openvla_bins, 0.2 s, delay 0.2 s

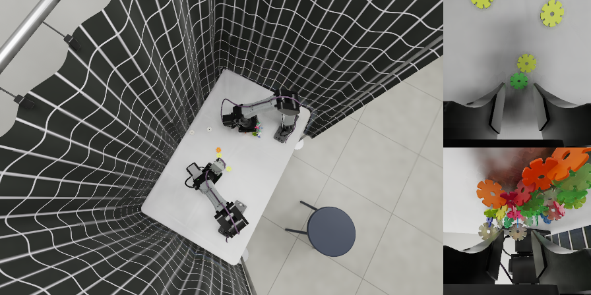R 201 -121 1390, 34 18 92, 6 -98 17, 44. L -59 161 1347, 32 -18 93, 75 64 -14, 44. Camera 1385, 1 -21 -98

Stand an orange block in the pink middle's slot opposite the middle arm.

114 132 119 115 106 129 129 128 128 128 128 128 128 129
